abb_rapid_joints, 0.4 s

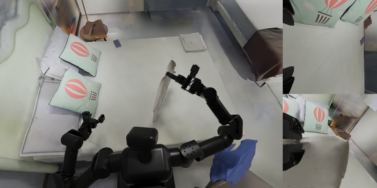R joints -80 -75 53 -108 -157 25 -42, 572 -229 520, 77 46 -44, 0 -70 -72, 9. L joints 28 47 48 -142 85 63 18, 408 358 279, 81 -15 -57, -16 -99 3, 82. Camera -92 15 1394, 51 -3 -86, -8 -100 -2
T_ROB_R: MoveAbsJ [-80.2,-75.2,53.5,-107.8,-156.8,24.9,-42.3], vmax, fine, tool0;
T_ROB_R: g_MoveTo 9.2;
T_ROB_L: MoveAbsJ [28.1,47.0,48.4,-142.0,85.1,63.4,18.1], vmax, fine, tool0;
T_ROB_L: g_MoveTo 82.4;

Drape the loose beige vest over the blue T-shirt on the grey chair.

T_ROB_R: MoveAbsJ [-78.8,-82.2,52.9,-103.8,-157.3,34.4,-34.5], vmax, fine, tool0;
T_ROB_R: g_MoveTo 0.0;
